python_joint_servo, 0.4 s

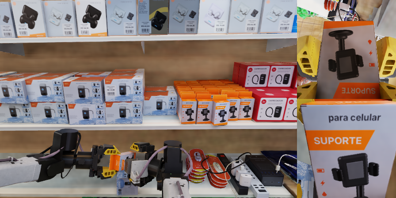R joints -3 57 35 10 -58 -83, 292 -104 173, 56 82 -11, 32 -9 94, 86. L joints -29 72 50 6 48 -96, 263 -51 189, 23 -96 -18, 34 -10 94, 48. Camera -321 -173 577, 96 1 -26, 1 -100 0
right.servo_j([-0.053, 0.997, 0.606, 0.167, -1.013, -1.441])
right.gripper.move(0.086)
left.servo_j([-0.499, 1.250, 0.866, 0.110, 0.830, -1.684])
left.gripper.move(0.048)

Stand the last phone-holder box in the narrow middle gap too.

right.servo_j([-0.047, 1.000, 0.606, 0.172, -0.999, -1.432])
right.gripper.move(0.087)
left.servo_j([-0.499, 1.245, 0.865, 0.110, 0.829, -1.682])
left.gripper.move(0.006)
